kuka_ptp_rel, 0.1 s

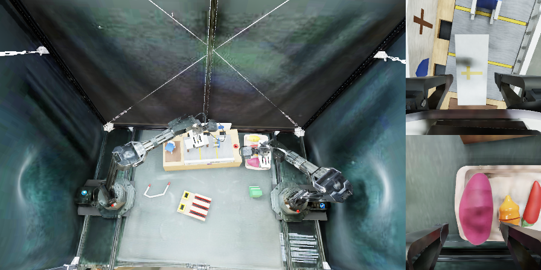R joints -54 -9 40 1 59 -53, 210 -315 81, 0 -1 -100, 100 -2 0, 64. L joints 34 28 -29 -3 84 16, 280 45 162, 2 -11 -99, -95 -30 1, 64. Camera -198 29 1249, 43 -2 -90, 2 -100 3

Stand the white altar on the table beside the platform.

R: GRIP(64.8)
L: PTP_REL {A1 -0.03, A2 -0.01, A3 0.69, A4 0.01, A5 -0.68, A6 0.00}
L: GRIP(65.0)
